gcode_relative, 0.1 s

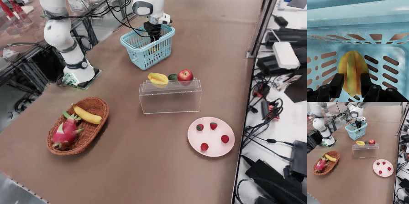R 352 394 73, -23 12 -97, 85 -46 -26, 30. Camera 881 -603 739, -36 56 -75, 91 40 -13

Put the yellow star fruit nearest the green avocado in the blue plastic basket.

G91 G1 X0.1 Y-0.5 Z6.2 A0.1 B-0.1 C0.0 S34.2
